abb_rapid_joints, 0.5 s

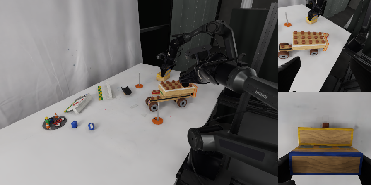R joints -4 118 -78 1 42 -5, 437 -336 53, 25 -1 -97, -3 -100 0, 95. L joints -40 33 -26 -43 35 30, 100 89 248, 35 -81 -47, -82 -51 27, 99. Camera -47 715 497, 50 -73 -47, -83 -56 0
T_ROB_R: MoveAbsJ [-4.5,118.3,-78.2,1.0,42.4,-4.6], vmax, fine, tool0;
T_ROB_R: g_MoveTo 95.2;
T_ROB_L: MoveAbsJ [-40.2,33.0,-25.6,-42.6,35.2,29.7], vmax, fine, tool0;
T_ROB_L: g_MoveTo 99.0;

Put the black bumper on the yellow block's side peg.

T_ROB_R: MoveAbsJ [-4.5,118.2,-78.2,1.1,42.3,-4.9], vmax, fine, tool0;
T_ROB_R: g_MoveTo 54.0;
T_ROB_L: MoveAbsJ [-39.7,33.5,-26.0,-42.4,35.1,29.7], vmax, fine, tool0;
T_ROB_L: g_MoveTo 96.1;
